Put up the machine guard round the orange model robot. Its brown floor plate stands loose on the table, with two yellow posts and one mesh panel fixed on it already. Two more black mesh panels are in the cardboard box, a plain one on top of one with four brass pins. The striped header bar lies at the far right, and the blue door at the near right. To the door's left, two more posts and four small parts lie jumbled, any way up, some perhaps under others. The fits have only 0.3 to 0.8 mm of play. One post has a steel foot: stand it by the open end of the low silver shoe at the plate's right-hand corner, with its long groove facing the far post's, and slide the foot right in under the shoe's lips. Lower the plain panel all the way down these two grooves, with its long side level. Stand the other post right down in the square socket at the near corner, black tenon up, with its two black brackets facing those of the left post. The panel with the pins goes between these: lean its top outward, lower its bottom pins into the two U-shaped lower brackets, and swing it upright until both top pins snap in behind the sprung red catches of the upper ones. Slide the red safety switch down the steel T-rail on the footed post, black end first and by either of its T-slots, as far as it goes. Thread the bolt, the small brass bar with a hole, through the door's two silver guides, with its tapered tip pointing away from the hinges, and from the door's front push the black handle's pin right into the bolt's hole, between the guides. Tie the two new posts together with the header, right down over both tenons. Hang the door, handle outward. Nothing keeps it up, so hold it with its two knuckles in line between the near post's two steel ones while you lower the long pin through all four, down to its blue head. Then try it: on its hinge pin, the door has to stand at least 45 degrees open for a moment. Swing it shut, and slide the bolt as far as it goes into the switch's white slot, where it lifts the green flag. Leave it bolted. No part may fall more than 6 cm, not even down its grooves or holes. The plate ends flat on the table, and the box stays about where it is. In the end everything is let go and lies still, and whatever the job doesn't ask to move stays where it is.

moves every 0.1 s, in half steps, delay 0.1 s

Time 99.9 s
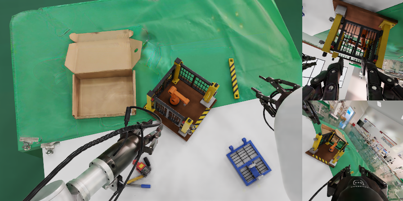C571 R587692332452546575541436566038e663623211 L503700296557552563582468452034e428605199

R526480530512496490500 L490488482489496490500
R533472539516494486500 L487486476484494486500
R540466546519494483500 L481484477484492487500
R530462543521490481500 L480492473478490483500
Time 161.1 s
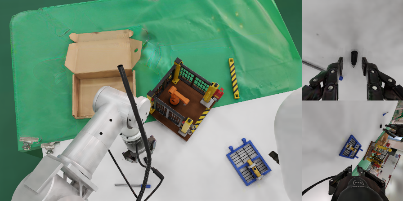C571 R605727277461558572433429520022e652616183 L492738273514596478415500447036e449632241

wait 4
L502504500
L502508498
L503510496
L501512496
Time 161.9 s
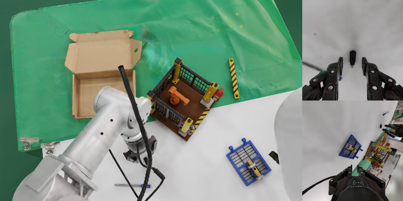C571 R605727277461558572433429520022e652616183 L493739273514596478415500447036e450633241

L501514496500502500500
L499510496
L501510496
L500512498
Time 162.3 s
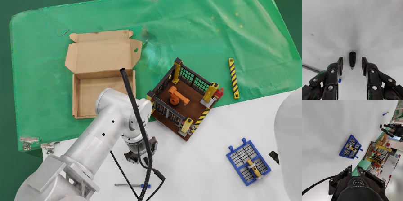C571 R605727277461558572433429520022e652616183 L494741273514596478415500448036e450633241

L501514494
L499510496
L499510496
L499512496
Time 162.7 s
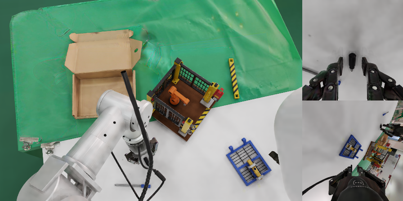C571 R605727277461558572433429520022e652616183 L494743273514596478415500448036e451634241

L499514494
L499508496
L499506496
L501508496
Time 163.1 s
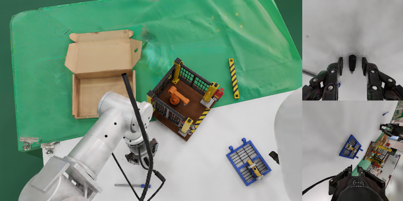C571 R605727277461558572433429520022e652616183 L494744272514596478415500448036e451635241

L501506496500502502464
L498502498500502502464
L498500498498500500476
L498500500498500500486
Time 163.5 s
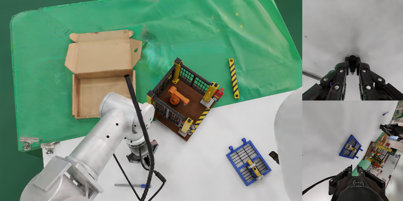C571 R605727277461558572433429520022e652616183 L494745272514596477414500448014e452635241

L498500500500500500486
L498500500500500500486
hold
hold
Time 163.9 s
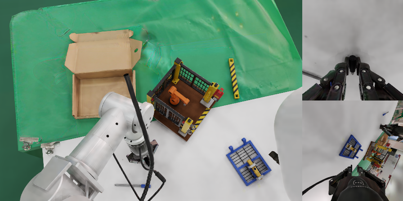C571 R605727277461558572433429520022e652616183 L494745272513596477414500448014e452635241

hold
hold
L500490500
L500482500
L506470501504502499490
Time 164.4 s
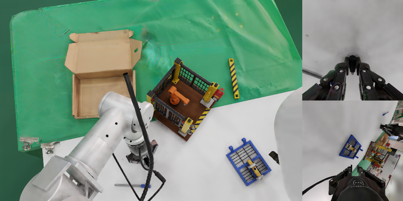C571 R605727277461558572433429520022e652616183 L494743272514596477414500448015e451634240

L514462500507504495490
L536468499514512490490
L553476498520518485490
L566480492525522481490
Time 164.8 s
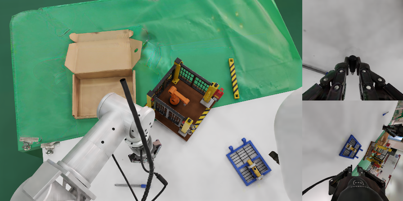C571 R605727277461558572433429520022e652616183 L501737272519597485411510455015e447633236

L564482491525522481490
L569482488525522481490
L566482492525520481490
L569480488525520481490
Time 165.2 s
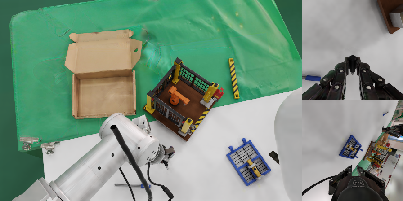C571 R605727277461558572433429520022e652616183 L514733271530595500408529473015e442632227

L566478490527520484490
L569476486528520486490
L569474484528520486490
L572474480528520486490
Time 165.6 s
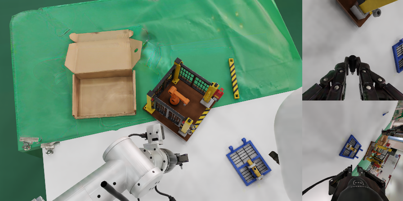C571 R605727277461558572433429520022e652616183 L527728271541590515409542494015e440632219

L567474484528520488490
L572474480528518488490
L569476484530518488490e514520447
L572480476528518490490e521526442
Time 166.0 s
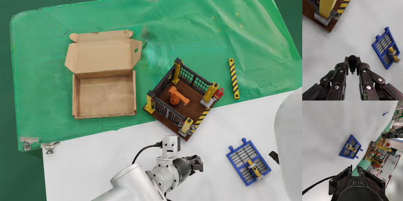C571 R605727277461558572433429520022e652616183 L539723271549583528413547515015e440633211

L571482484530514490490
L573482483530514490490
L570486480529514494490
L569488482531512494490
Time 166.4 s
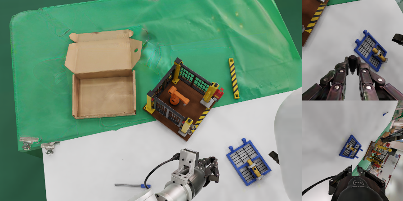C571 R605727277461558572433429520022e652616183 L554719270557570542419543539015e447639198

L571488482531512493490
L568498480529510494490
L565504485531510496490
L565518483531508496490
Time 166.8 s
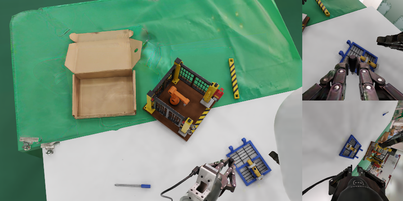C571 R605727277461558572433429520022e652616183 L568716268564556553424533556015e459644184

L563528487533506499490e614518410
L561540485530504500490
L552540489526500500490
L532532491516500500490
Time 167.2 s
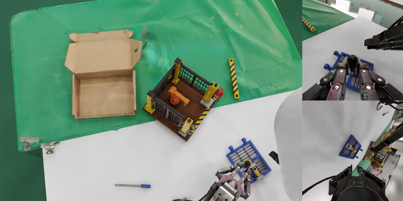C571 R605727277461558572433429520022e652616183 L582721267567541562428517567015e480648170

L524526491512500500490
L527520496516502500490
L529518496514500498490
L523518497512500500490
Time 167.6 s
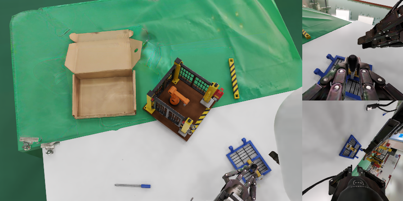C571 R605727277461558572433429520022e652616183 L586724266567534565428510569015e493649167

L518514499510500499490
L508506499
L506506501502500500490e501506510
L510504501504502501490e500508512
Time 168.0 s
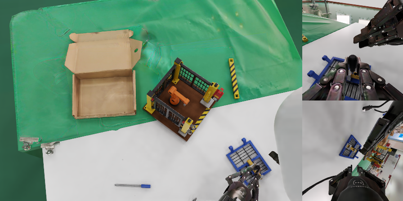C571 R605727277461558572433429520022e652616183 L589726265567530567428506569015e500650169

L515504496506504501490
L514502500506502499490
L512504502506500499490
L510504501506500499490
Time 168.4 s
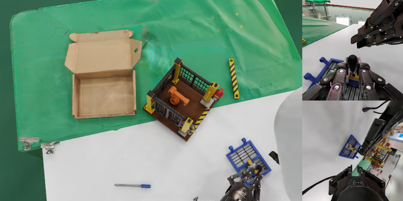C571 R605727277461558572433429520022e652616183 L592728265568528568429502571015e502652171

L506502501
hold
hold
L502498502
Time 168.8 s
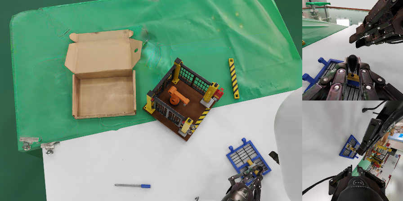C571 R605727277461558572433429520022e652616183 L592728265568527568429502571015e503652172

L502498502
Le492502503
Le492502503
L503502494
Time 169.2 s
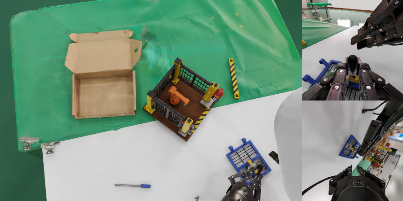C571 R605727277461558572433429520022e652616183 L593728265568526568429502571015e503652173

hold
hold
hold
hold
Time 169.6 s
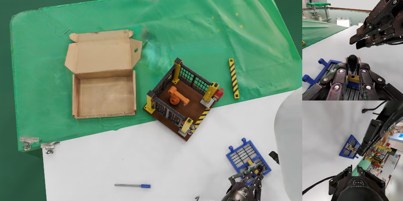C571 R605727277461558572433429520022e652616183 L593728265568526568429502571015e503653173

hold
hold
hold
L500502500
L500506500
